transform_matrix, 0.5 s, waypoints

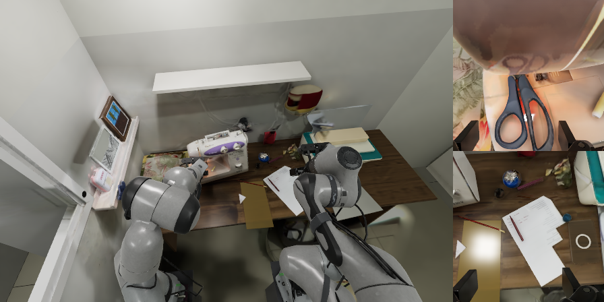R 345 -360 386, 45 -1 -90, -1 -100 1, 88. L 575 149 113, 59 1 -81, 0 -100 -2, 83. Camera -127 -2 1159, 63 -3 -77, -8 -100 -3
right matrix: 0.895 -0.005 0.446 0.345 0.000 -1.000 -0.011 -0.360 0.446 0.009 -0.895 0.386; gripper: 0.088
left matrix: 0.809 0.004 0.588 0.575 -0.006 -1.000 0.015 0.149 0.588 -0.015 -0.809 0.113; gripper: 0.083

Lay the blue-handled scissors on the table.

left matrix: 0.799 0.011 0.601 0.581 0.009 -1.000 0.007 0.146 0.602 0.000 -0.799 0.113
